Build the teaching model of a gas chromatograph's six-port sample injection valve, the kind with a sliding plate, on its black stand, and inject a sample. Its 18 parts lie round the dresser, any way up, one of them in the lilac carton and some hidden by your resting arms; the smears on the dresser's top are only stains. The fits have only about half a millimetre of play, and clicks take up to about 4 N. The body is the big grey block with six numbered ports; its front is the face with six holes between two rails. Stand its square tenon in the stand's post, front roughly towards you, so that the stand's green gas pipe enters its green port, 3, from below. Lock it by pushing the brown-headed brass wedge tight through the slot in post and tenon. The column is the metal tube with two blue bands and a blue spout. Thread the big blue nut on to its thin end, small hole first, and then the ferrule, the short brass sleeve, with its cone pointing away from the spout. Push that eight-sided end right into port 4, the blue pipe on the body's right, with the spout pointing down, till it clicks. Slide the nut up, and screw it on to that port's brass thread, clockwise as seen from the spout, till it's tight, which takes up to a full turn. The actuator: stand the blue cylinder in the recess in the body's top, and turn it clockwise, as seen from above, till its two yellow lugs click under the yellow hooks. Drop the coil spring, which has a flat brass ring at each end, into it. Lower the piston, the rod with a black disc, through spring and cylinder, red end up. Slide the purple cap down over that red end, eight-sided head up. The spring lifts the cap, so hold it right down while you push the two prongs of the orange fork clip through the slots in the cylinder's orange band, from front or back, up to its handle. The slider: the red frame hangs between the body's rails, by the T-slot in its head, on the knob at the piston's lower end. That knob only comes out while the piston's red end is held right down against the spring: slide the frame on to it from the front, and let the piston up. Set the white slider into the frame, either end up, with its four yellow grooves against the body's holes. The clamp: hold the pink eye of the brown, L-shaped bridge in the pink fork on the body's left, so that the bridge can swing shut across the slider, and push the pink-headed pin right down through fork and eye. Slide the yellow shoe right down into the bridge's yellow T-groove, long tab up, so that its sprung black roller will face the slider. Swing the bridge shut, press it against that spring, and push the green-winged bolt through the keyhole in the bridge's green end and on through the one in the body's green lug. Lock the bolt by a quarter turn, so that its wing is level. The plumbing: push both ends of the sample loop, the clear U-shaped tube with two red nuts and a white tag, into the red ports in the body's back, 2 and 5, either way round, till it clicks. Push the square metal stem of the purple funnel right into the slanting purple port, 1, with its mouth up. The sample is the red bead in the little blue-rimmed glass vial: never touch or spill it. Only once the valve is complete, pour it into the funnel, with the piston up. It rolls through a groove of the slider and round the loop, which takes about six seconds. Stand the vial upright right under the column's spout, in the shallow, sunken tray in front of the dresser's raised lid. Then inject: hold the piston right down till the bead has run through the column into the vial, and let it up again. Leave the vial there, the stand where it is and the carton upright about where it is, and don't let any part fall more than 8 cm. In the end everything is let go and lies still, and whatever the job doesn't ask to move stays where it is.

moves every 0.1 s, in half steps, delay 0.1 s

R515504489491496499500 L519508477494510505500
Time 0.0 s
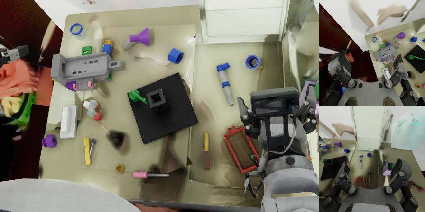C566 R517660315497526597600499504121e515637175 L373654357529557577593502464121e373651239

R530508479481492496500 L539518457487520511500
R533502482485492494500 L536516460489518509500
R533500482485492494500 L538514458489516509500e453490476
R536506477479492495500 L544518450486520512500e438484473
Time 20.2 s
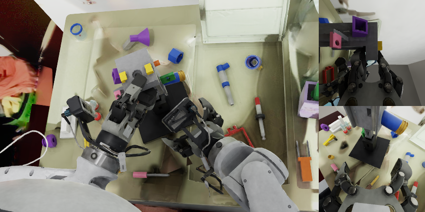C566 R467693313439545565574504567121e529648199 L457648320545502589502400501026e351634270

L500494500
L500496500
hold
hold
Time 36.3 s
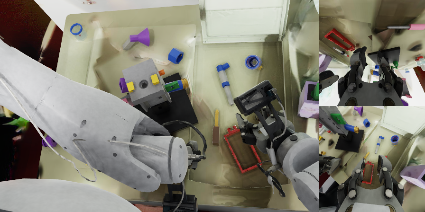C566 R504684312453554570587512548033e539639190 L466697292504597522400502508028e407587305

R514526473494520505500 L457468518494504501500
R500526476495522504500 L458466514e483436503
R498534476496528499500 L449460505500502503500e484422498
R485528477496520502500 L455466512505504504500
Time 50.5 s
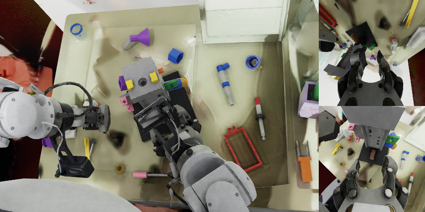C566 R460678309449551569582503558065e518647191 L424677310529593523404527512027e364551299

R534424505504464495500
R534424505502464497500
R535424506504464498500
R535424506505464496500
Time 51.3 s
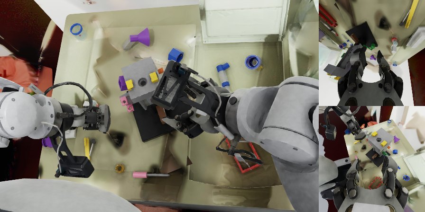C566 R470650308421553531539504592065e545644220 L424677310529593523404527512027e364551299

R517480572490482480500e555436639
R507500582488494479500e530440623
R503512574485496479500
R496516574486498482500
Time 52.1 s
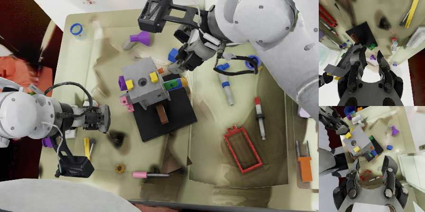C566 R472652333434575511532515594065e549628261 L424677310529593523404527512027e364551299

R492534551492504487500e478472551
R487540559489506485500e472462559
R493522540494504488500
R491528533499506492500
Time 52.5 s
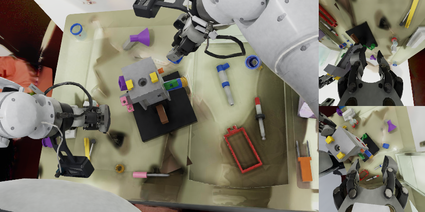C566 R471659343441581508536517592065e544624270 L424677310529593523404527512027e364551299

R491548540500508490500
R485560541497508490500e475482531
R487534525496506495500e492474524
R498538520500506493500
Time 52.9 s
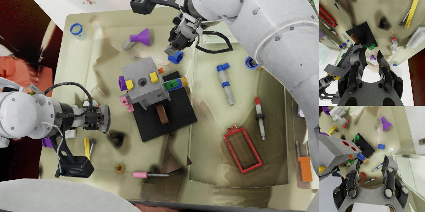C566 R469668350447584510542516589065e539622275 L424677310529593523404527512027e364551299

R494554525506510495500
R490572520505510494500
R490548507501506496500
R490546507502508497500
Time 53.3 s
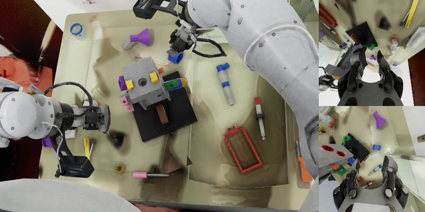C566 R468679354452586516549511587065e537623276 L424677310529593523404527512027e364551299

R488558516508510496500
R490572510506510495500
R490548503504506498500
R492538504504504498500
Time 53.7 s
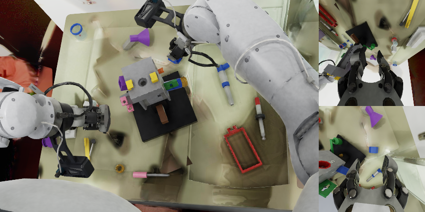C566 R466689357455586523555506584065e533626275 L424677310529593523404527512027e364551299

R494536508504506498500
R492538504502506497500
R492530504
R493522503501502498500
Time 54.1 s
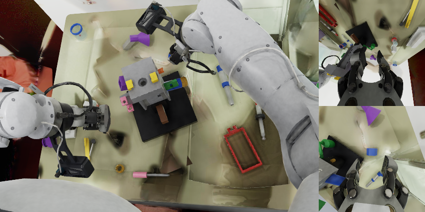C566 R466696359458586528558502581065e531628275 L424677310529593523404527512027e364551299

R498518503
R496516502501502498500
R496516502501504498500
R493516503
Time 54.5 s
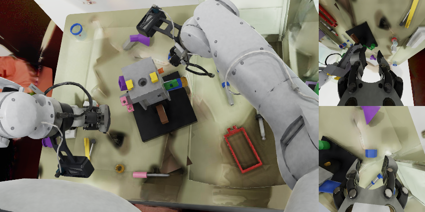C566 R465700360459587530559500580065e529629275 L424677310529593523404527512027e364551299

R496516502503502500500
R497510500
R497504498
hold
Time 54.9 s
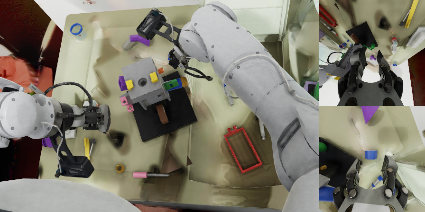C566 R465702360460586531561499580065e528630275 L424677310529593523404527512027e364551299

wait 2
R494512505
R489522509
R490524507
R493514503
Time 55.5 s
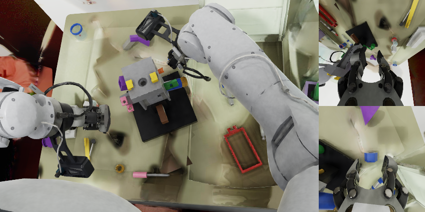C566 R463705361460586531561499580065e526630275 L424677310529593523404527512027e364551299

R495510504
R495512504
R495514504
R494514505
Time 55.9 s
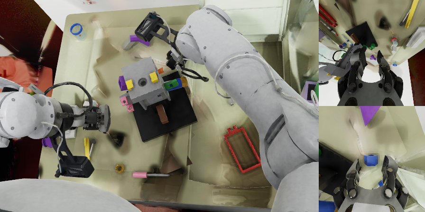C566 R462707362460586531561499580065e523630276 L424677310529593523404527512027e364551299

R494514505
R495512504
R499506502
hold
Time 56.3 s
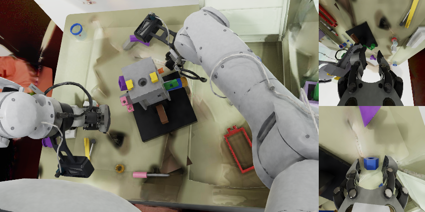C566 R461710363460586531561499580065e521630277 L424677310529593523404527512027e364551299

hold
hold
hold
R500500500501500498460
R500500500501500498460
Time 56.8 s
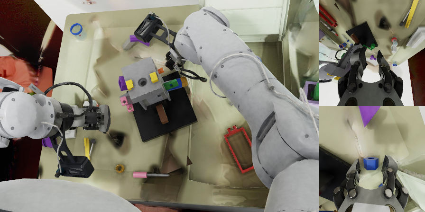C566 R461710363460586531561499580059e520630277 L424677310529593523404527512027e364551299

R498500499500500500460
R501502498500500500460
R501502498500500500460
R501502498500500500460
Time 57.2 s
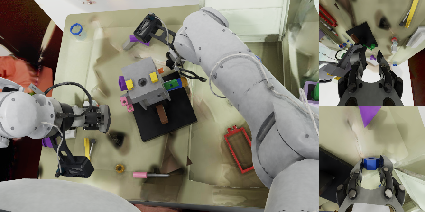C566 R461709363460586532560498580043e521630277 L424677310529593523404527512027e364551299

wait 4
R500466500
R500430500
R498442506
R500476507
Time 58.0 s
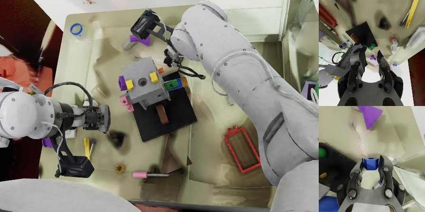C566 R461703363461586531560499580043e523630277 L424677310529593523404527512027e364551299

hold
hold
hold
Re512476514
Re522452528
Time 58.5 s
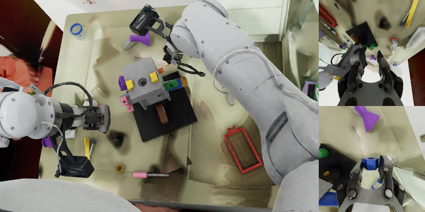C566 R460701363460586532561499579043e525628278 L424677310529593523404527512027e364551299

R509498504e521438535
R513496507e514442532
R510496507
R506498505
